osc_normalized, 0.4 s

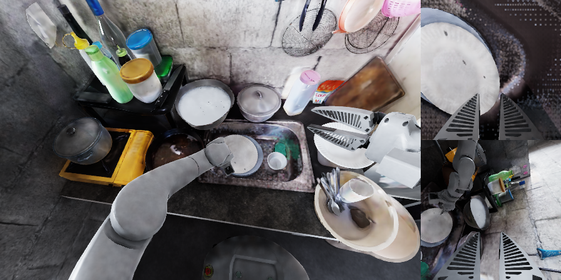R 588 -41 398, 61 71 -36, 42 10 90, 39. L 679 234 -60, 40 9 -91, -55 82 -16, 42. Base. Camera 290 163 764, 50 13 -86, 13 -99 -8

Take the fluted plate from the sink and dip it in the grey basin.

[0.000, 0.000, 0.000, 0.000, 0.000, 0.000, 0.32, 0.010, 0.003, -0.025, 0.000, 0.000, 0.000, 0.28, 0.000, 0.000, 0.000]
